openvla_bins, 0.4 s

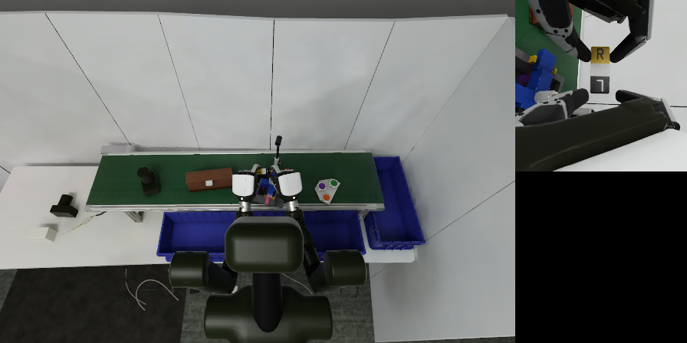R 62 6 1187, -49 -43 76, -6 -85 -52, 31, tips -5 122 172, -8 172 177, -15 118 112, -34 121 109, -54 124 107. L 9 3 1205, 46 -46 76, -6 -87 -49, 24, tips 6 132 166, 8 176 171, 20 125 109, 38 127 108, 58 129 106. Camera 1270, -2 -51 -86

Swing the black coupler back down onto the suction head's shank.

135 95 127 109 144 98 77 128 128 128 128 128 128 128 128 128 128 128 128 128 128 128 116 129 142 101 130 136 0 128 128 128 128 128 128 128 128 128 128 128 128 128 128 128
